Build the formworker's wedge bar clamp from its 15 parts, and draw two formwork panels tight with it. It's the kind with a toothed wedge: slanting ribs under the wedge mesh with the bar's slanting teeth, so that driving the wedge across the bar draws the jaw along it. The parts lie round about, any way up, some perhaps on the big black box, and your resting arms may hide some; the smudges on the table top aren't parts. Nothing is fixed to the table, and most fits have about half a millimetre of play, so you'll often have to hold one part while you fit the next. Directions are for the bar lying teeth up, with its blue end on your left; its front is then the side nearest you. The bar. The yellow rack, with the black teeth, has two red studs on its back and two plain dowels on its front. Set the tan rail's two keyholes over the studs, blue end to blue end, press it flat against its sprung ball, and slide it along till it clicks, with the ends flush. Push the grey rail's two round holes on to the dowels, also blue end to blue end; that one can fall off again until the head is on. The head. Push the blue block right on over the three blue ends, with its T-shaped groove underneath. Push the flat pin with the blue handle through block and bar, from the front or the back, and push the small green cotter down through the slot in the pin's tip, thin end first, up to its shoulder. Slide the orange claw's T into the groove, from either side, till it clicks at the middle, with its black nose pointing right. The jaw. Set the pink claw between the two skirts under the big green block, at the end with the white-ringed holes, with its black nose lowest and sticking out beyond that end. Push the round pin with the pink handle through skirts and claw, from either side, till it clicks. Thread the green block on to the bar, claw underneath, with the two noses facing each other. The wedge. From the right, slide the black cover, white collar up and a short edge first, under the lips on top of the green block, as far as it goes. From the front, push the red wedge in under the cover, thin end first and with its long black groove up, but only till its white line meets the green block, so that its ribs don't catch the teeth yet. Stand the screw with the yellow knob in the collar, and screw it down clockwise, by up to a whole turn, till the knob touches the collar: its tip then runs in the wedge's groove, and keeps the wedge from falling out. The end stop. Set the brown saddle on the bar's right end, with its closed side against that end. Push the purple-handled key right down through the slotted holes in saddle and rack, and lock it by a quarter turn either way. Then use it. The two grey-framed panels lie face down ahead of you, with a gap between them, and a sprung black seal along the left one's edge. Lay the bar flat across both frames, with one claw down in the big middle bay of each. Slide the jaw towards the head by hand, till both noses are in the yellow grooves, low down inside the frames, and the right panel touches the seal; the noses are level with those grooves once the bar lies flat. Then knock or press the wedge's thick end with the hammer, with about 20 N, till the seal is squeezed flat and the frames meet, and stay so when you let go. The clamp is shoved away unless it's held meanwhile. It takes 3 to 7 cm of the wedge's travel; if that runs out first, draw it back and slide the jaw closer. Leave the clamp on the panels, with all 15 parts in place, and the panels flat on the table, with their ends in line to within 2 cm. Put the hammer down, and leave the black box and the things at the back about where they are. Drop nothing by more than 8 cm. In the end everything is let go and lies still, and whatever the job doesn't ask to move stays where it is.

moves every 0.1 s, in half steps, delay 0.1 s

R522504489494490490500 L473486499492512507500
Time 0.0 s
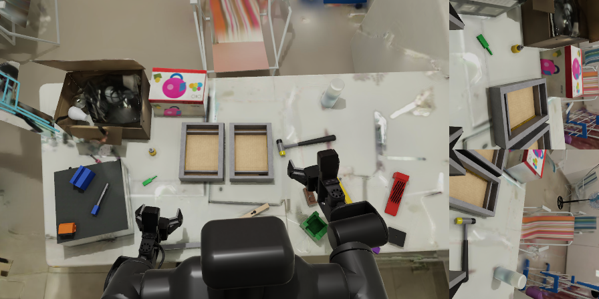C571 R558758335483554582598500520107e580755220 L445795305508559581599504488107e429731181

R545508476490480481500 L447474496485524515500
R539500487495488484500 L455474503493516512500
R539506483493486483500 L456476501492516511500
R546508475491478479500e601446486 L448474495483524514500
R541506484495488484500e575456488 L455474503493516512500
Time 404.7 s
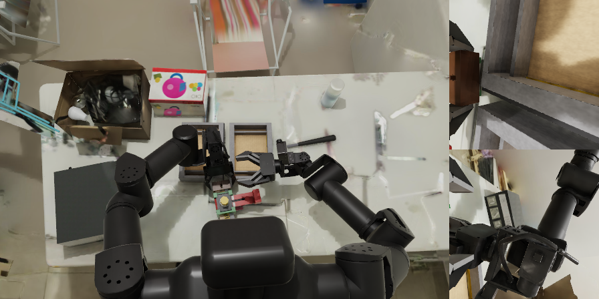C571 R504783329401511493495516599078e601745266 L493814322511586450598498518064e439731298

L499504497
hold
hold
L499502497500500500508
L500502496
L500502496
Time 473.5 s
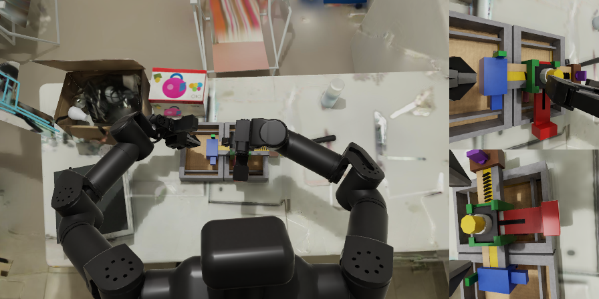C571 R511793356500597524401497512090e582728300 L472800359558581498497500400000e406726286

R550506509493538505500 L490502501
R552506510492540507500 L490504501
R558506511492540507460 L490504501
R565506510491538504460 L490502501
R568504512491538504460 L490502501
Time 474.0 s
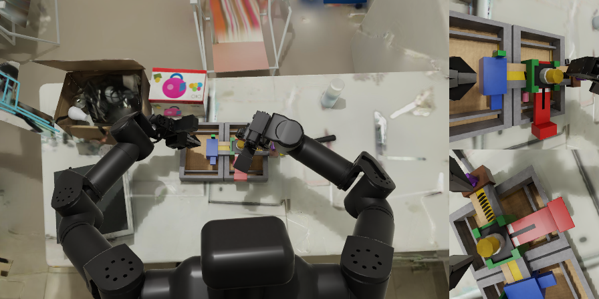C571 R522793358499599517411491545070e589731295 L472800358558581498497500400000e406726286

R568504512493540505468 L489504503
R570506513492540502480 L489504503
R569506510492540502490 L490504501
R570508513492540502500 L492502502
R569512510490540501500e523492492 L492502502
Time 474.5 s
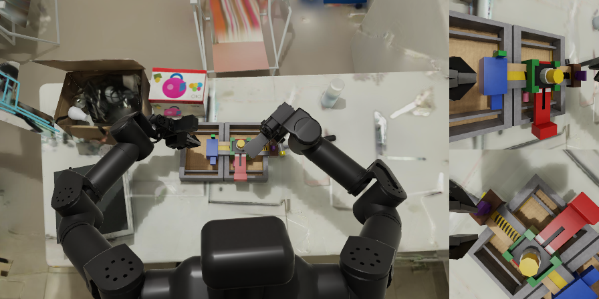C571 R537793361498599511433491573029e594732291 L472800358558581498497500400000e406726286

R565528510490540501500e514496496 L490504501
R561540513493538501500 L490504501
R551558507491536500500 L490502501
R539564503492532498500 L492502502
R528558499494526499500 L490504501
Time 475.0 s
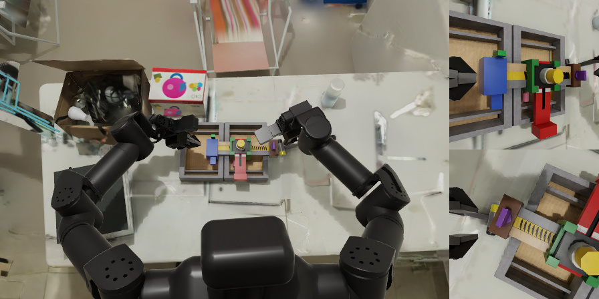C571 R549800364498600505458495591028e596733289 L472800358558581498497500400000e406726286

R523548499494520499500 L489504503
R521540500494516499500 L489504503
R516532500496512500500 L490504501
R516526500496510498500 L492502502
R514524499496510498500 L492502502
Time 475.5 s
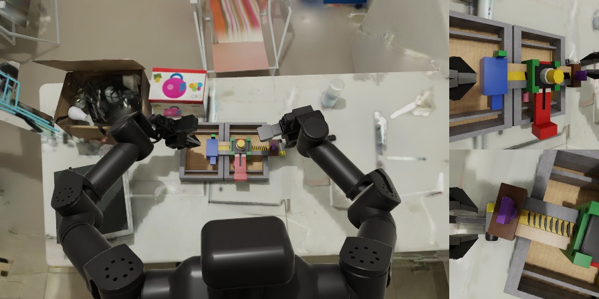C571 R553811365498600501474498597028e592736289 L472800358558581498497500400000e406726286

R512520500498508499500 L492502502
R511518497498506499500 L492502502
R511516497498506499500 L492502502
R511516497496506498500 L492502502
R513516498496506498500 L493502501
